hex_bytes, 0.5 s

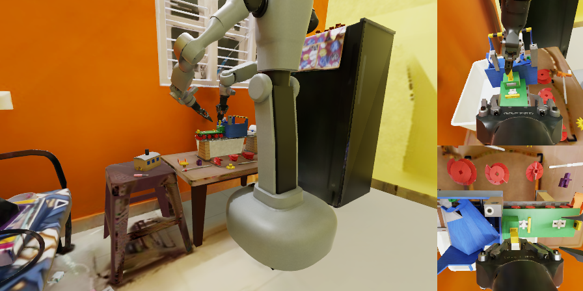R 9 185 1443, -16 96 21, -85 -3 -53, 16. L -60 169 1376, 59 64 49, 53 16 -84, 59. Camera 450, 0 25 97, 100 -1 0

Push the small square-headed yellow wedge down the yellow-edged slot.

82A7FD897801802808FFF800800800800800800698
